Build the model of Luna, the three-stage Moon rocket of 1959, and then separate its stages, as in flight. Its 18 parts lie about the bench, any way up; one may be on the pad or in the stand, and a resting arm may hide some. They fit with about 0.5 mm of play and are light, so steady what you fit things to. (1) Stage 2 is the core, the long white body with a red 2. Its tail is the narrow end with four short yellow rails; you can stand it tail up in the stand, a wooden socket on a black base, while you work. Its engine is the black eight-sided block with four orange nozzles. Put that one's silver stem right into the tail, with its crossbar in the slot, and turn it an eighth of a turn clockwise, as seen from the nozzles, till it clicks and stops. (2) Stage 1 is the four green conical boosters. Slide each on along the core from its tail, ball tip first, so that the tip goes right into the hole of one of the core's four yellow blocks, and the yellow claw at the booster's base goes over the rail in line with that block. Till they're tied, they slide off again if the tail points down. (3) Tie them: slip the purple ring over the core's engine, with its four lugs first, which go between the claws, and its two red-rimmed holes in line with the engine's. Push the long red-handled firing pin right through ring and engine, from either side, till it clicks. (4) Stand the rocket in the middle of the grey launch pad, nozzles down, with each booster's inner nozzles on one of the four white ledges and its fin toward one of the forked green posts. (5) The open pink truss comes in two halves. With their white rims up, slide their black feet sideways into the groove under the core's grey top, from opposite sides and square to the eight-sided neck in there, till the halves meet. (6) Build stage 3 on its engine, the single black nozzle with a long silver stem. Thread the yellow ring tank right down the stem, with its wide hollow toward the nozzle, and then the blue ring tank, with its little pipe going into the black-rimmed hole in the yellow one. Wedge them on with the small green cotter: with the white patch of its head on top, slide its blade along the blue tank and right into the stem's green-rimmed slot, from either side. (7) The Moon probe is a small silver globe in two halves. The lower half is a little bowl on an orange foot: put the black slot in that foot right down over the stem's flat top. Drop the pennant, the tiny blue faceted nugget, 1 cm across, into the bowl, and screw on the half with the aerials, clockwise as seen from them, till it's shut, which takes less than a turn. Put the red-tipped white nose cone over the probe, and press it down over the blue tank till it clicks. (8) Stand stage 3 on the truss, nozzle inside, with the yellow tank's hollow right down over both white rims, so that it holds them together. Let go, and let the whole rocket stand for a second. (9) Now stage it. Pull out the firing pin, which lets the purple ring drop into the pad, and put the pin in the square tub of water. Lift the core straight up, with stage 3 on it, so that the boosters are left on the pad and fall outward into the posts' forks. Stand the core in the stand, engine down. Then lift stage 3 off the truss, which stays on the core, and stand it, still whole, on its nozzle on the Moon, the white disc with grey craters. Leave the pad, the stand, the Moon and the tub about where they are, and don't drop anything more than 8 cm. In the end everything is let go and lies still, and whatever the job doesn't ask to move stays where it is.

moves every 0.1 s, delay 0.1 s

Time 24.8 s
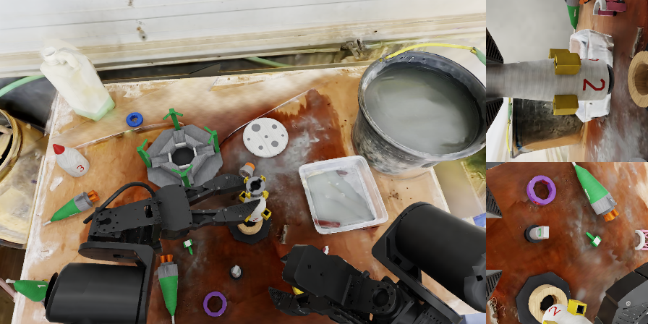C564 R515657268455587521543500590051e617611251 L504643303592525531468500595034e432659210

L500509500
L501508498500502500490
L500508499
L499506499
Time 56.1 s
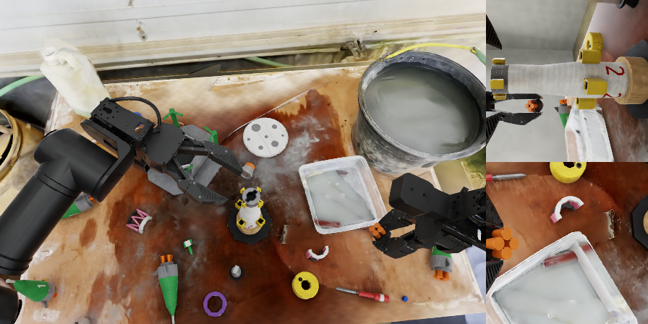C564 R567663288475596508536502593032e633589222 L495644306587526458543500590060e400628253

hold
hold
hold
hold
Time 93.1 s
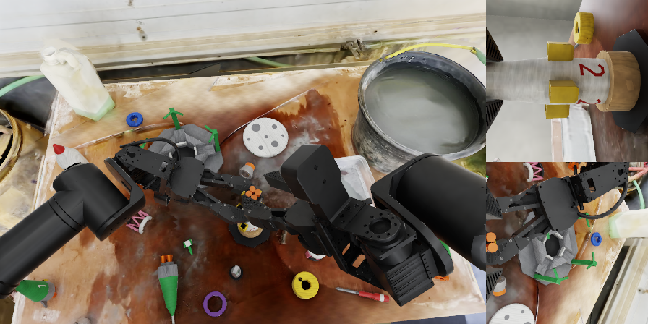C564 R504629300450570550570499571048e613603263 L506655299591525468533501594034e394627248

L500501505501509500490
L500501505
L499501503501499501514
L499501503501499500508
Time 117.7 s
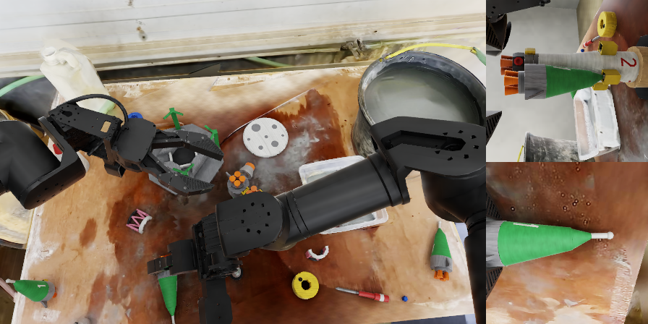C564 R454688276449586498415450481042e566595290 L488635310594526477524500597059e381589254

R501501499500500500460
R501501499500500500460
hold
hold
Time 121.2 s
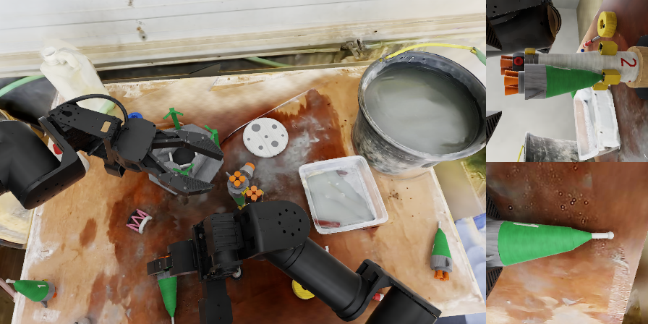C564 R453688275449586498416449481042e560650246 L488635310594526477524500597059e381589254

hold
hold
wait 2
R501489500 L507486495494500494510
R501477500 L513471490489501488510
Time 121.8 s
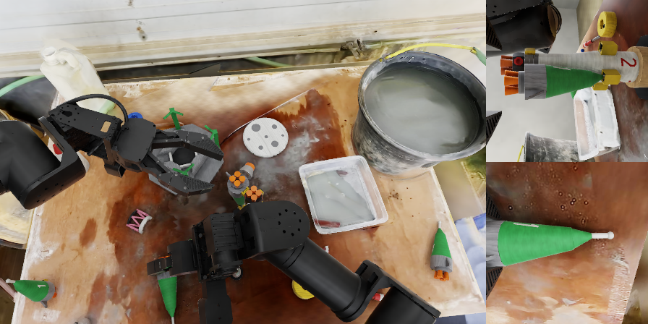C564 R454687275450587498415450481042e560650246 L488634310594524477524501597060e381589254

R506467502505498503490e519492514 L514469488488502486507
R512464504511496506490e534489516 L513470488488502485500
R523469505515494507490 L510471488487502486500
R525470502516492508490 L508471488487503486500
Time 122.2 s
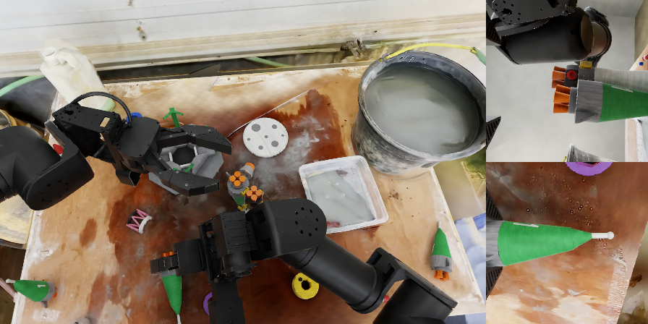C564 R458677276446584504418449474042e568647249 L493620306596499473527512596068e382591254

R527471503516493508490 L506471489488503486500
R526471503516494508490 L504472490488503486500
R527472503515494508490 L500472491487503486500
R527473502515493508490 L498473492487503486500
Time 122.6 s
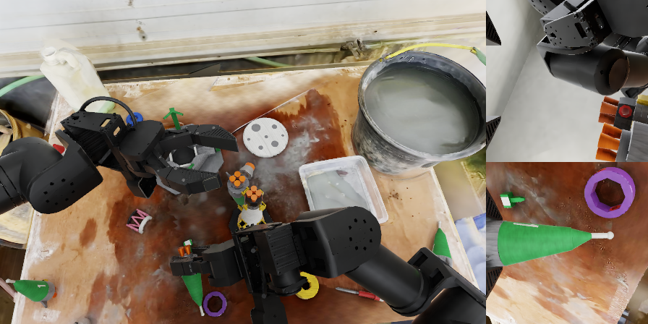C564 R469666278436575516428448454042e583644247 L494607302592474472534523591068e382594254

R528474503516494508490 L496474493487503486500
R528474502516494508490 L493475494487503486500
R528475502516494508490 L490477496487503487500e498514494
R528476502516494507490 L489478497487503487500e498514493
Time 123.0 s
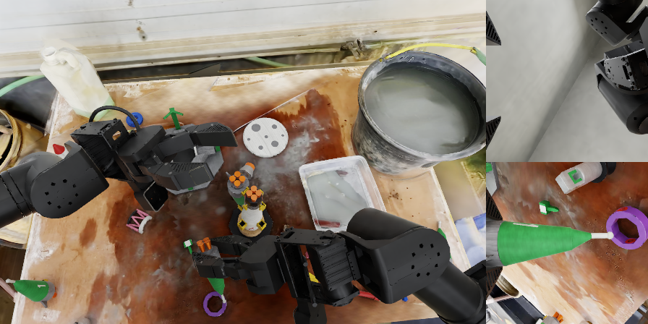C564 R480655280425561524440452436042e598639240 L492595300583450475544531585068e382597253

R529477501515495507490 L486479498487503486500
R528477501515495508490 L485481498487504486500
R528479500515495508490 L483484500487503487500
R528480498515495508490 L482486501487503487500
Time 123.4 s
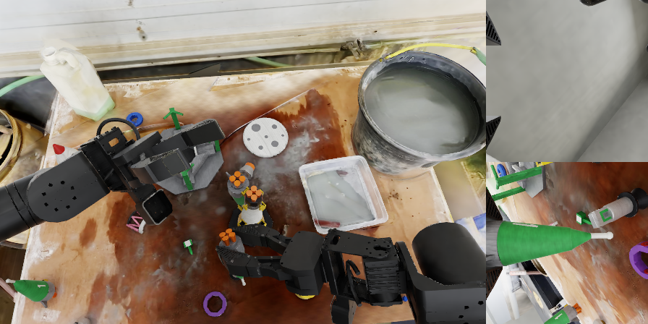C564 R491646282416545530451461422042e611632225 L486585299569430483555535576068e381601251

R528481497515495507490 L479489502486503487500
R528482496514495507490 L479491502486503487500e496514488
R528483497514495508490 L477494503486503487500e496516487
R527484498514495508490 L475495504486503487500
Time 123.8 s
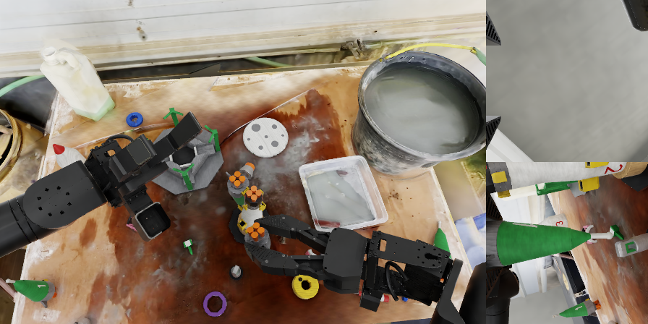C564 R502637282409527531462475411042e618624204 L477580300553415495565537567068e380604247

R528485500514496508490e495489466 L474499505486503487500
R528484500515496509490e493494473 L474501505486503487500
R527486501514496508490 L475505505485503488500
R526487502514497508490 L474508505485502488500e495514481
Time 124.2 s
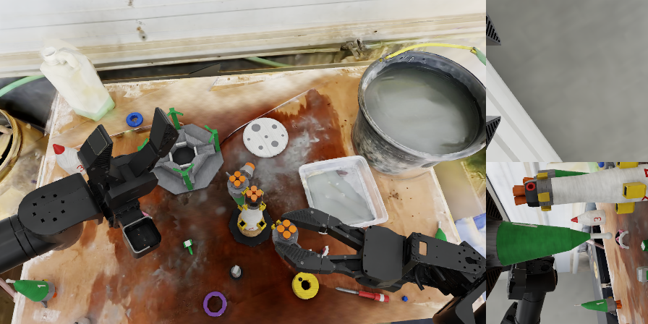C564 R513630283404508528471492405042e616621192 L465579302534407511575534556068e378608243

R509497510509498505490 L473512505485502488500e495516479
R491509517503500502490 L471515506484502488500
R481510518 L471517505485502489500
R479511518 L473520503485502489500
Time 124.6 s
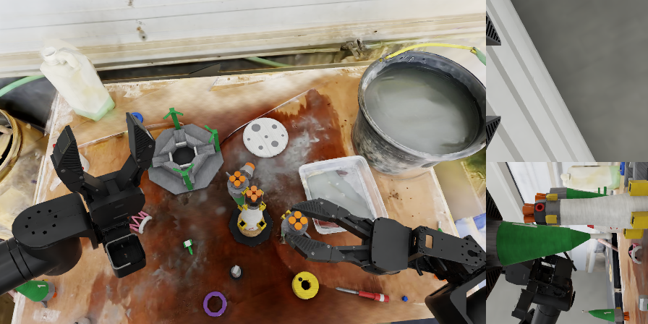C564 R515632288404500527473499404042e613625193 L453583304517406530583531547068e376612235

R487505511 L473524502484502489500e495510477
R494498502 L473526501484501489500
R498496499 L484517501490500494500
R498497499 L485518498490501494500
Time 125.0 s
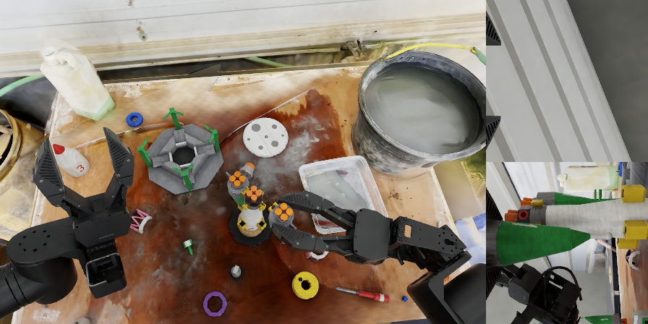C564 R511635291404500527473500404042e612629199 L442591305504413548588526540068e375614227

R499497499 L479523498487501491500
R499497499 L484520498490500494500
R499497499 L484520496490500494500
R499498499 L480525495488501492500
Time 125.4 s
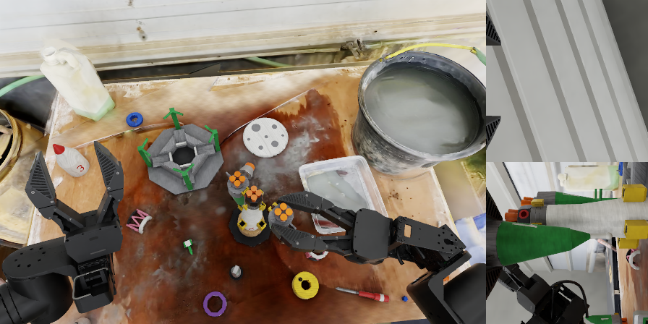C564 R511634291404500527473500404042e612629199 L435599304496420560591522535068e374615221

R499498499 L484523495490501494500
L484523493489500494500
L481527490487500493500
L485525490489500494500
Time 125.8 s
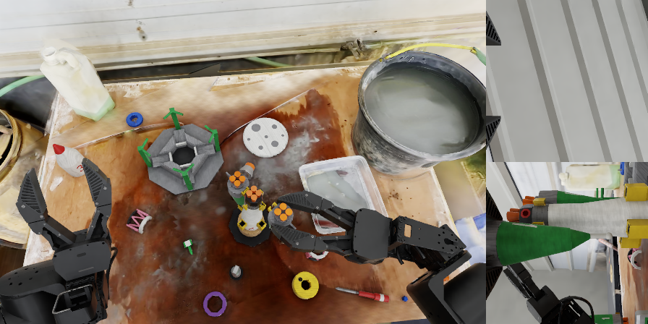C564 R511634291404499526474500404042e612629199 L428608302488431572593517531068e373615214

L484525489489500494500
L482527486488500493500
L484526487488500494500
L485526485488500494500
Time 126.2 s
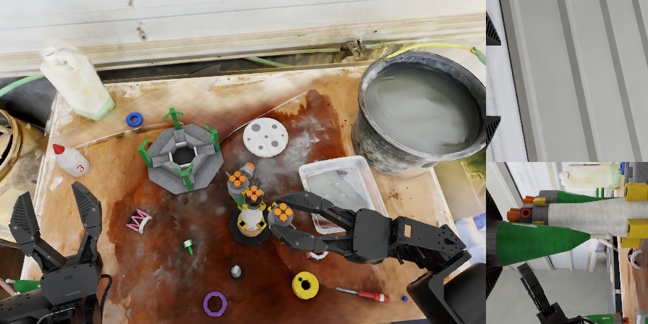C564 R511634291404499526474500404042e612629199 L421618297482445582595512529068e372613206

L484527482488500494500
L485527481488499495500
L485526480488499495500
L485526478488499494500
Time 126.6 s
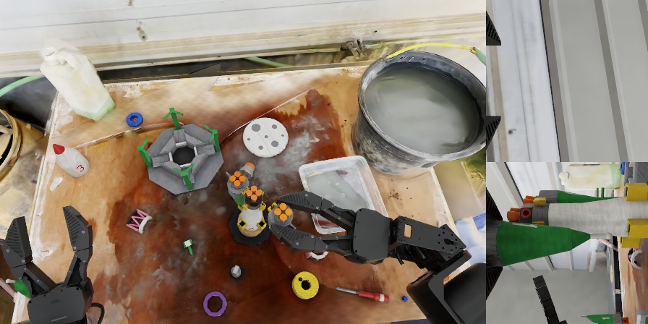C564 R511634291404499526474500404042e612629199 L415628290477460589596508528068e371610199

L484527477488499494500
L491517485493500497500
L492517485493500498500
L488521480490499496500e500490485
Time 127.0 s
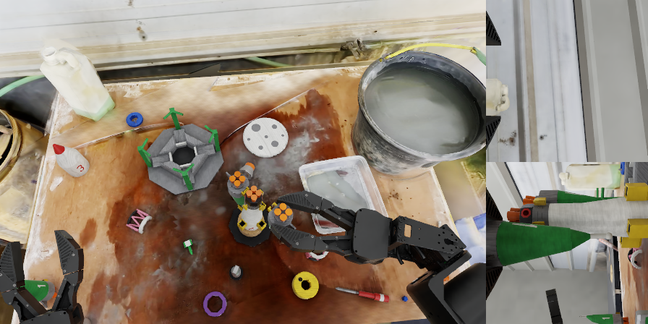C564 R511634291404499526474500404042e612629199 L410636282473474593596504529068e370606193

L485527475488499495500
L490518482492499497500
L490518483492499498500e502495484
L487522479491498496500e504495479
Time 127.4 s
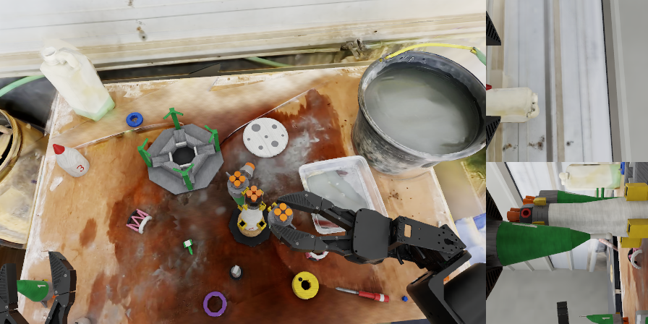C564 R511634291404499526474500404042e612629199 L406644275471487595596502529068e370603190

L484528474489497496500
L490519483493499498500
L491520485493499498500e507499478
L488526483492498497500e510501471
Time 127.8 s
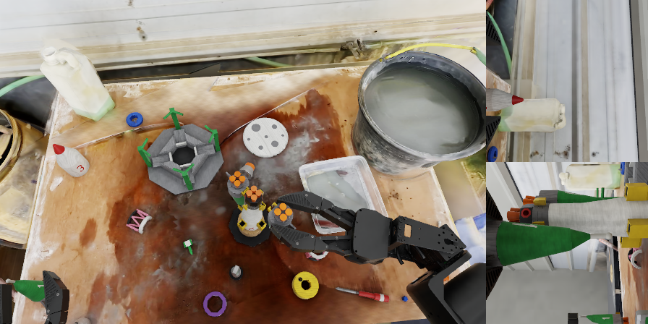C564 R511634291404499526474500404042e612629199 L401652267469499595595500531068e371601184

L485529479491497497500
L491520486494498499500
L494519489495499499500e509502480
L494519491495499499500e511503477
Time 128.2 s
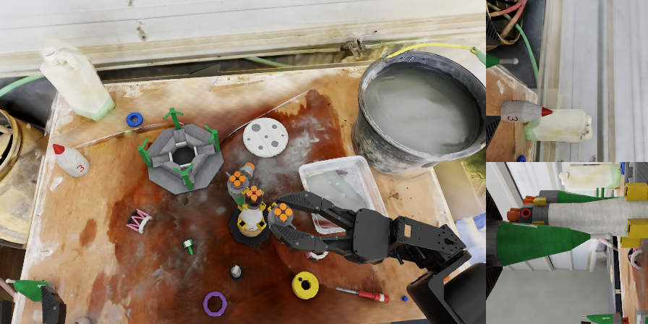C564 R511634291404499526474500404042e612629199 L397661262467510594594499534068e374601178

L492517491496498499500
L495513494497499499500
L496511495
L497509496498500500500
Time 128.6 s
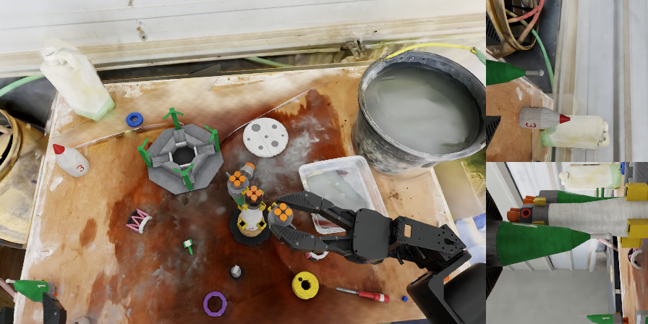C564 R511634291404499526474500404042e612629199 L395667259465515593594499535068e377602173

L497508496
L499507497498500499500e504501494
L498508497e504501494
L498507496498499500500
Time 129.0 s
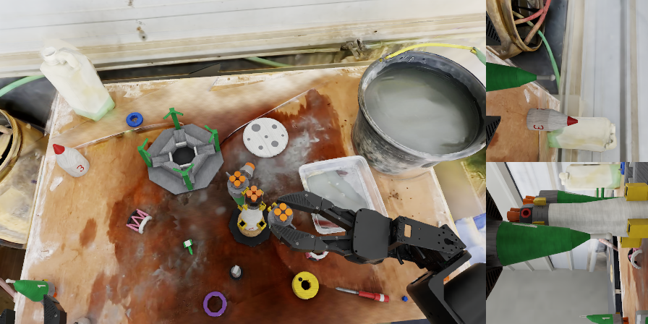C564 R511634291404499526474500404042e612629199 L394670258465517592594499535068e378603172

L498506497
L499504497
L500502498
hold
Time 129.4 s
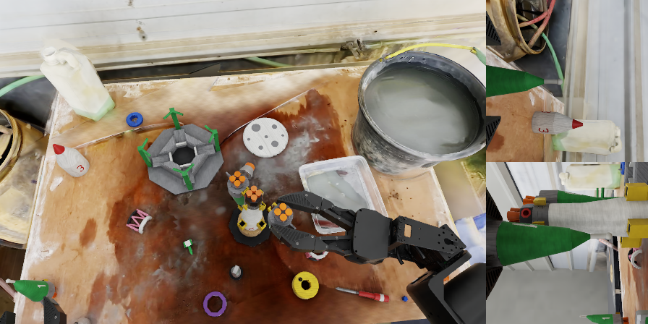C564 R511634291404499526474500404042e612629199 L393672257465518592593499536068e378604171

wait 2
R496502503
R493503506
R493504507
R494504506
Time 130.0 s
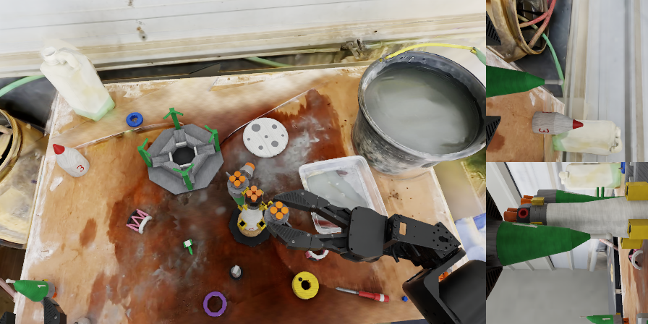C564 R509634292403499526474500403042e612630201 L393672257465518592593499536068e378604171

R495504506
R496503506
R498503504
R499504502
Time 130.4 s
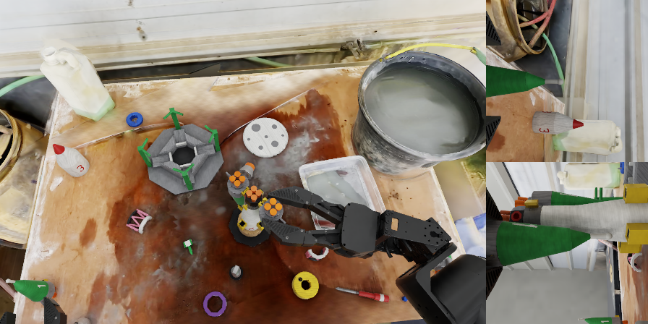C564 R507635294403499526474500403042e611632203 L393672257465518592593499536068e378604171

R499505502
R499505502
R500503502
R500501501
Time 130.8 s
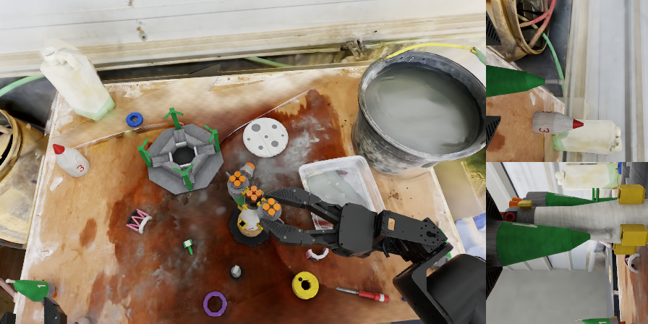C564 R506637294403500526474500403042e611632204 L393672257465518592593499536068e378604171

R500501501
hold
R502501501499500501490
R502502501500499501490
R502505502
R501507501
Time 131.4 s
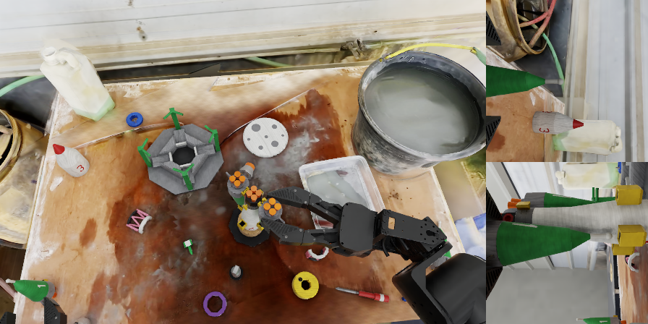C564 R507637295403499525475500403042e610633204 L393672257465518592593499536068e378604171

R500508500
R500508500
R500506500
R500506501
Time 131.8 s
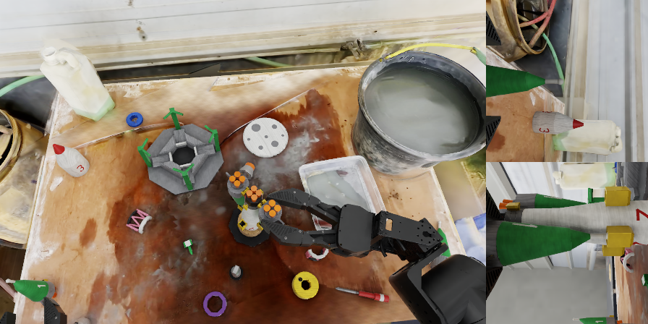C564 R507640295403499525475500403042e609634204 L393672257465518592593499536068e378604171

R500507500
R500506500
R500503500
hold
